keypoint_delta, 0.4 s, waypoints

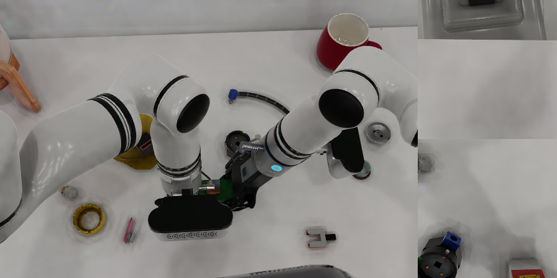R 32 713 244, -38 93 -2, 5 0 -100, 36. L -37 736 200, 1 99 -14, -100 0 -6, 12. Camera 775, 0 90 43, 100 0 0

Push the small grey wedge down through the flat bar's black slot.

R499501499502501516504501484 L500500501483500499516500501
